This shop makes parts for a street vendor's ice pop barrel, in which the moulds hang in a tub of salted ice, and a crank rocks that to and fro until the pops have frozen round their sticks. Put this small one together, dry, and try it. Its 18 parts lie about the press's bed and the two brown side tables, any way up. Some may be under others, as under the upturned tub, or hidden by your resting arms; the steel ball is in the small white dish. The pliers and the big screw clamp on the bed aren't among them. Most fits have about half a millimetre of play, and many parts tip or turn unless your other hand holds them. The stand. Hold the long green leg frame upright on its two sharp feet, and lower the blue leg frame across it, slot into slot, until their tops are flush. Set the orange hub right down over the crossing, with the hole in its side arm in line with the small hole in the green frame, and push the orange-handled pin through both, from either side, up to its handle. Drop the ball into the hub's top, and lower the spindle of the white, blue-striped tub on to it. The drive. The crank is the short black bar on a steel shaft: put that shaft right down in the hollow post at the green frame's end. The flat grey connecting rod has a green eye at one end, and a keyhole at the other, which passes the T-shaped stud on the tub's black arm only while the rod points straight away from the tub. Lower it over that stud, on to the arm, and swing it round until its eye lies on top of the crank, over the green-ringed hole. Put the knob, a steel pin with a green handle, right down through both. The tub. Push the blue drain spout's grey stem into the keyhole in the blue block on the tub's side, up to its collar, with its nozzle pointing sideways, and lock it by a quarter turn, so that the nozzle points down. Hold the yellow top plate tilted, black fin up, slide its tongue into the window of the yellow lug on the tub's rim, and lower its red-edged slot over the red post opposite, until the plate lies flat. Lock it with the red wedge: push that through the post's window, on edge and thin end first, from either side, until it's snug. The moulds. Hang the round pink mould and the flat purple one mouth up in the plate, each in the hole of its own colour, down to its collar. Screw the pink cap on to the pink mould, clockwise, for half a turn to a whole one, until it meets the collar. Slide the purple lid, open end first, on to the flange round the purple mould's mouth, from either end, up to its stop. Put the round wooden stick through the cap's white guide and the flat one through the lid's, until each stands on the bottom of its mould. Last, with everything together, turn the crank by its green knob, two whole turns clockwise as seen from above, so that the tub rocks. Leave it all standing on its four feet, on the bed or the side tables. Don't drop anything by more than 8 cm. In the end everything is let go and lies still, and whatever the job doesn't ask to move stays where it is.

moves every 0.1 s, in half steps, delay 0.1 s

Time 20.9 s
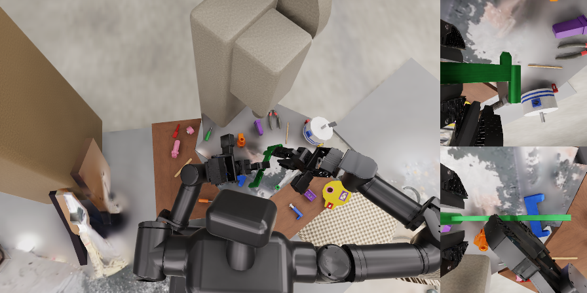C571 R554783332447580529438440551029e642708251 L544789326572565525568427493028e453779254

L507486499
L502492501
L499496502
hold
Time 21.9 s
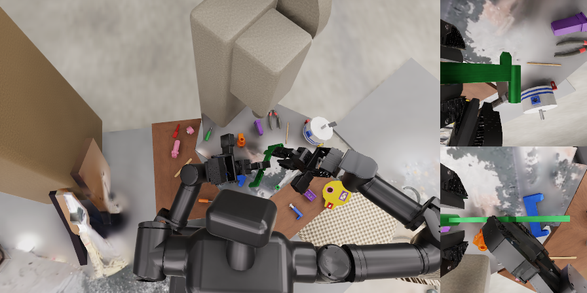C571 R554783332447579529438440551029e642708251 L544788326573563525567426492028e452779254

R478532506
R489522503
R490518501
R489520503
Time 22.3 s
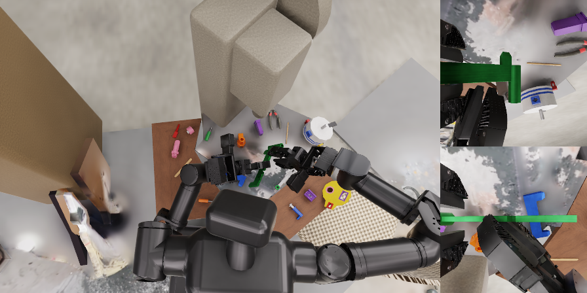C571 R551787334447579529438440550029e640709256 L544788326573563525567426492028e452779255

R487520502
R490518501
R493512501
R493512501
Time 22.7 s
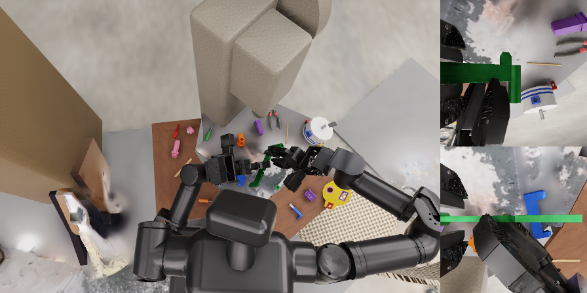C571 R549789335447579529438440550029e640710258 L544788326573563525567426492028e452779255

R492514502
R490516501
R494510499
R496506498
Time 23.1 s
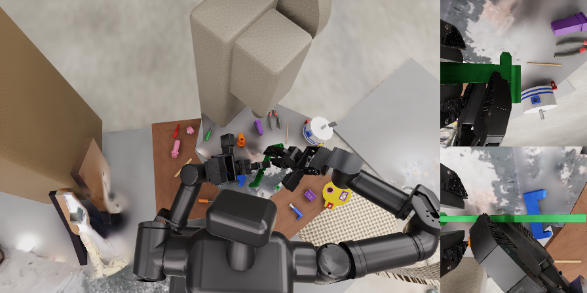C571 R548791336447579529438440550029e639711260 L544788326573563525567426492028e452779255

R499504497500498500471
R499504497500498500471
R496504498500500500480
R496504498500500500493
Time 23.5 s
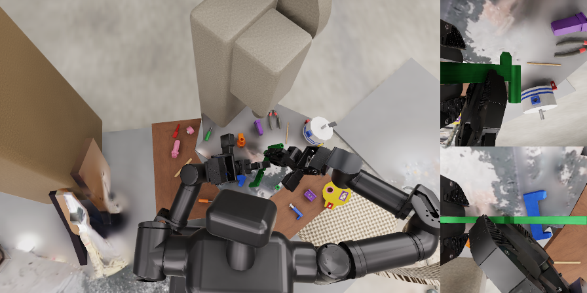C571 R548792336447579529438440550008e639711260 L544788326573563525567426492028e452779255

R496502498500500500493
R498502499500500500493
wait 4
L503498499500502500517
L503498499500502500517
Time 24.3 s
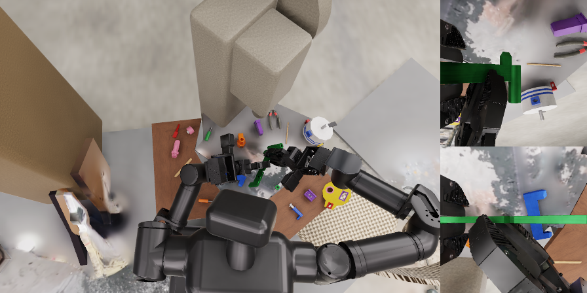C571 R548792336447579529438440550008e639711260 L544788326573564525567426493028e452779255

L501500498500500500515
L498504499502500501507
L497506501
L496506503
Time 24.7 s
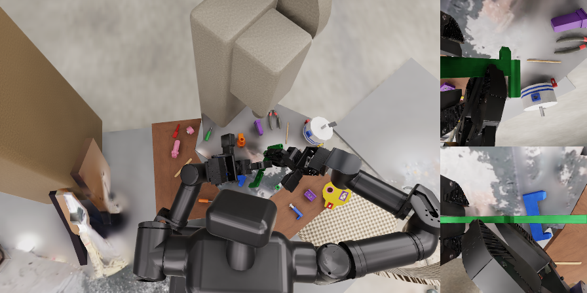C571 R548792335447580529438440550008e639711260 L545787326574563525566425491043e452779255

L496506503
L497506501
L482492495
L469480490
L460468490e442494509
L457466490e429490513
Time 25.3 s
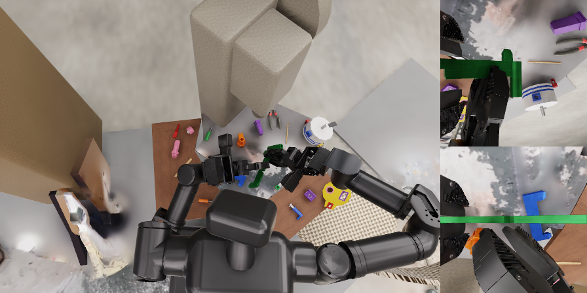C571 R548792335447580529438440550008e639711260 L541784325574563525566426491044e449779255

L474480493
L493494496
hold
hold
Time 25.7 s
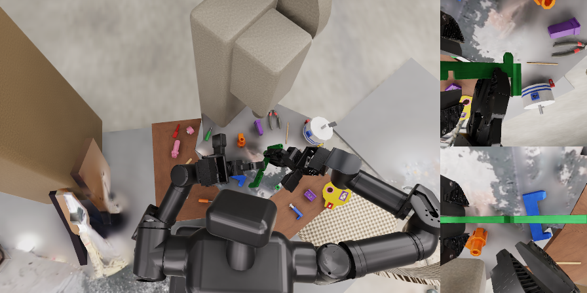C571 R548792335447580529438440550008e639711260 L537781324573563525567426491044e440777257

hold
L483516502511524504500
L467532507525548509500
L450540520532554513500
L452536521533554511500e446450589
L453538520533554511500e467452580
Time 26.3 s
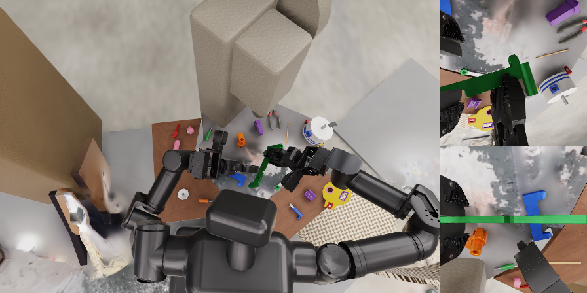C571 R548792336447580529438440550008e639711260 L531787323577563511561433458044e432771269

L449540518533556514500
L451538519532556513500
L452534521534556512500e413408564
L443544517538566514500e388378566
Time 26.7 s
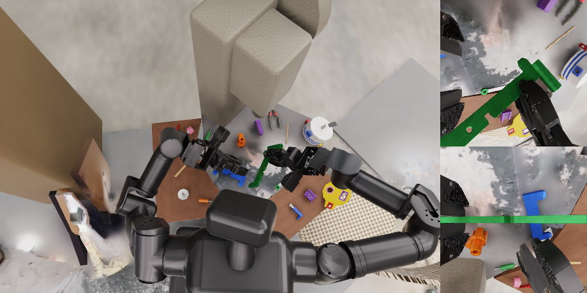C571 R548792336447580529438440550008e639711260 L524794326574567497544448427044e426763281

L431554513543576517500e397372562
L425560507544582520505e421384548
L423560503543582521505e446408536
L427558503540574519500e467434523
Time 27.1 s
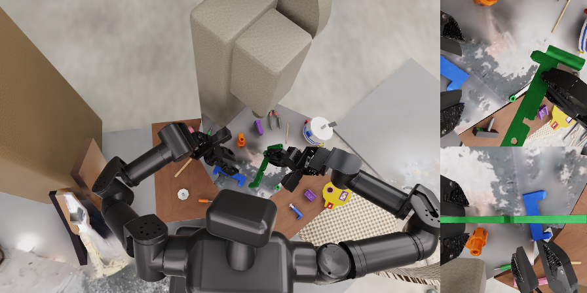C571 R548792336447580529438440550008e639711260 L515801328566574485510471405045e412746290

L441550508535562515500
L450546509532556513500
L451544510532556513500
L469526506518534508500
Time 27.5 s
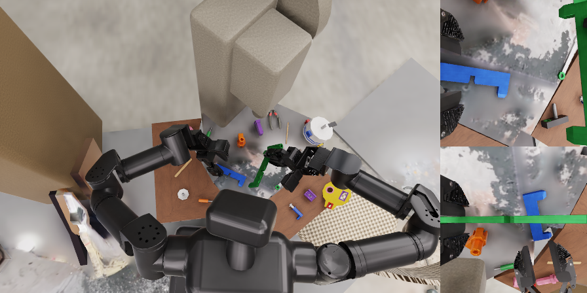C571 R548792336447580529438440550008e639711260 L504810330549584479467496406048e408737293

L486510504504508505500
L498500504
hold
hold
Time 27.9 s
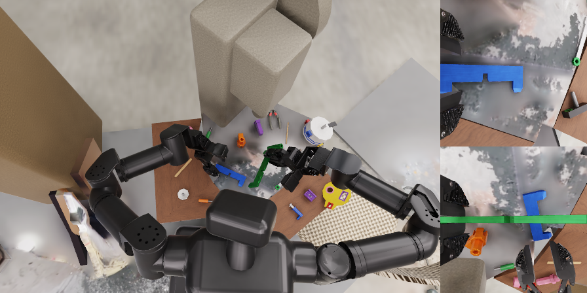C571 R548792336447580529438440550008e639711260 L501813330545587479459499409048e408736294

hold
L506516497
L513528493
L515532490
L509522491
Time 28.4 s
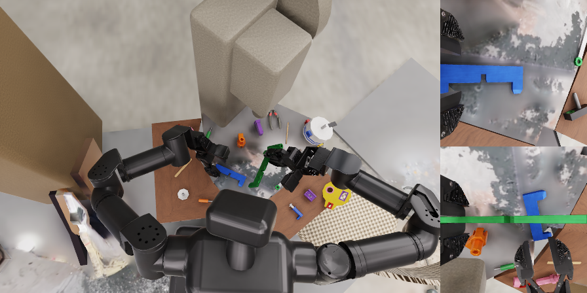C571 R548792336447580529438440550008e639711260 L503816330545587479459499409048e409737294

L507518495
L509516496
L509516496
L507514495
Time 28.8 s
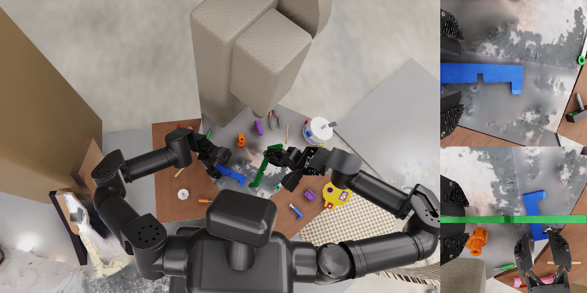C571 R548792336447580529438440550008e639711260 L505819329545587479459499409048e410739294

L506514497
L506514497
L506514497
L504508497
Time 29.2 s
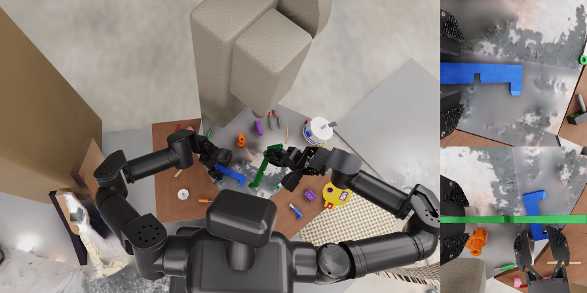C571 R548792336447580529438440550008e639711260 L506822328545587479459499409048e412740294

L502504496
hold
L500502500501500498460
L502500501501502498460
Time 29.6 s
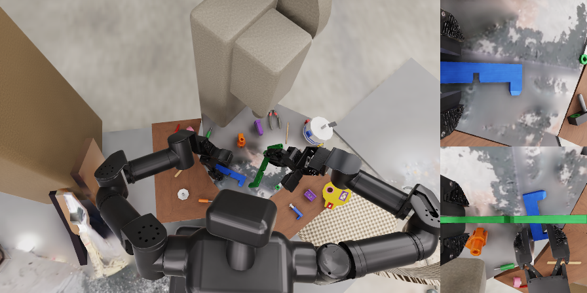C571 R548792336447580529438440550008e639711260 L506822328545587479459499409044e412740294

L500500500500500500460
L500500500500500500474
L500500500500500500474
L500500500500500500473
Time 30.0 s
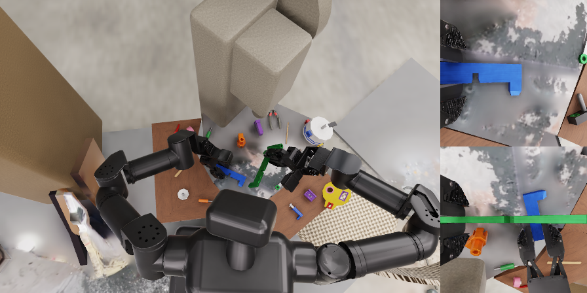C571 R548792336447580529438440550008e639711261 L506822328545587479458499409028e411740294

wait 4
R492516493486496479493 L497466501501500498490
R486530488474494456493 L495432502502500496490
R474528490472492448493 L483398506514500487490
R477528492472494448493 L470384509525500479490
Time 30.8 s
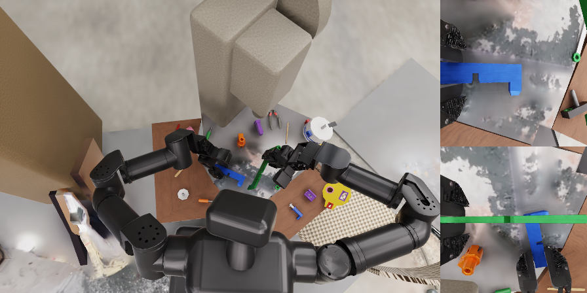C571 R546797333464592516426461555008e633712272 L505815327547586480458501409028e407737292

R480532491472496448493 L461380504532498474490
R484536491470496447493 L466376500536498472490
R484536491470494447493 L480382491543500467490
R488536493471496445493 L494388490552500460490
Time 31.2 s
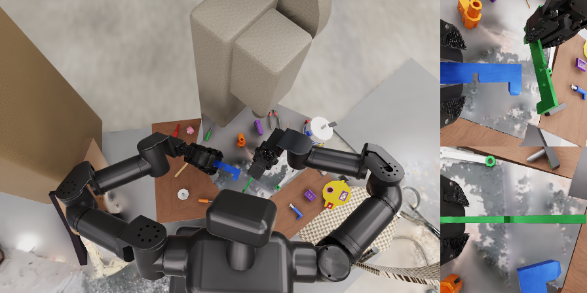C571 R542803330501600494417504555008e615712295 L498791328562578500463530412028e391726278

R496522500484498466493 L519426483553500458490
R503510504497500489493e471490516 L538458480552498460490
R512504502e496488503 L567502469547500460490
R506500501 L585528467547502460490
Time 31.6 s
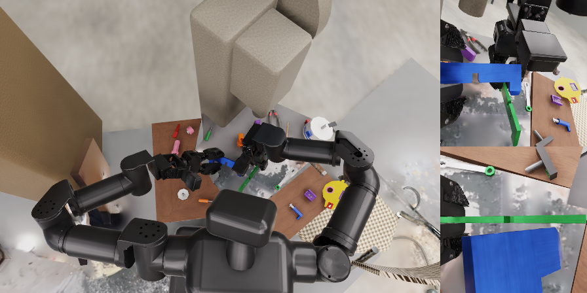C571 R540806330519597485418524552008e601712305 L503777328582550529479571433028e384720264

L595558468542502461490
L600570472540502465490e562634516
L574572472524502477490e557612504
L547562473513500484490
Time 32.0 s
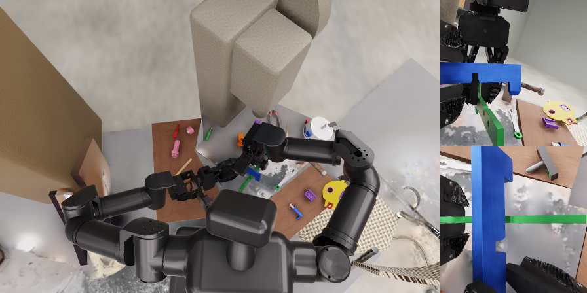C571 R541806330519597485418524552008e600712305 L521788323591518538499591459028e391738267

L519530490507498492490
L509510491
L504494502
L504492502
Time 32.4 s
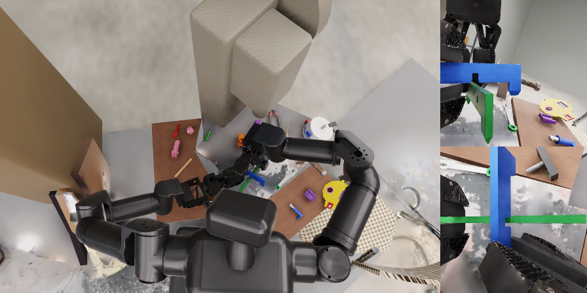C571 R541806330520597485419525552008e600712305 L525794321591513539504593462028e396746266

L504492502
L502492501
L502494501
L502494501
L502496501
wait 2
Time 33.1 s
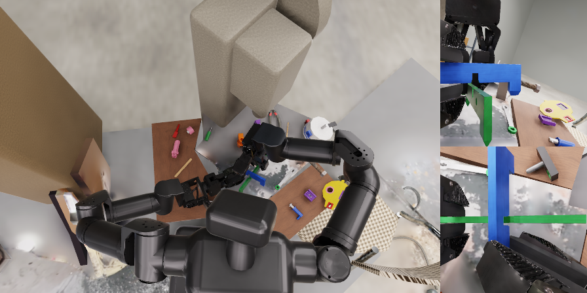C571 R541806330520597485419525552008e600712305 L525793321591512540504593463028e396746266

hold
L501504498
L502508496
L500510496
L499512493
L499514493
L499514493
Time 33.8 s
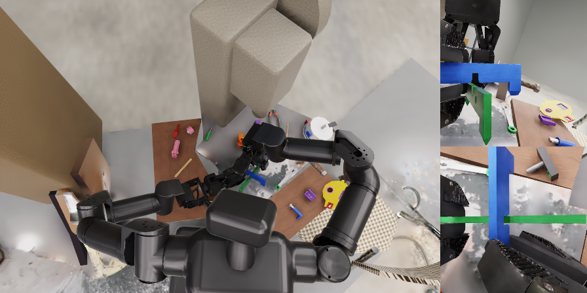C571 R541806330520597485419525552008e600712305 L526794321591511540505593463028e396747266

L499512493
L499514493
L499516493
L501514494
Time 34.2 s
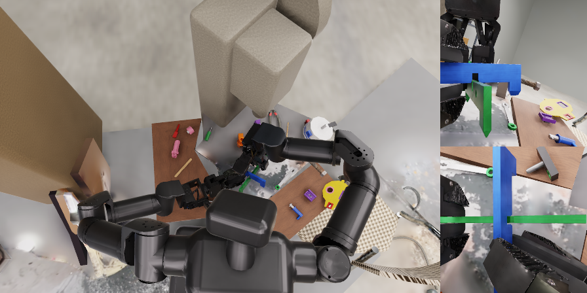C571 R541806330520597485419525552008e600712305 L526796320591511540505593463028e397747266

L502514492
L500516491
L499516493
L499514493
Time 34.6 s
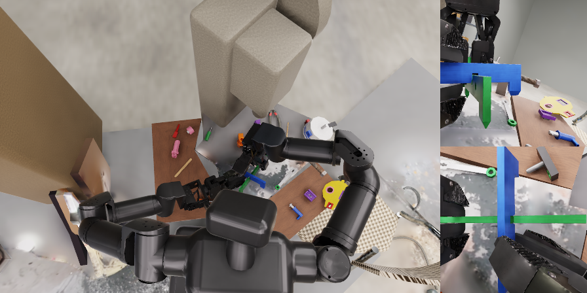C571 R541806330520597485419525552008e600712305 L526798319591511540505593463028e397748266

L499516493
L499514493
L499514493
L499514493
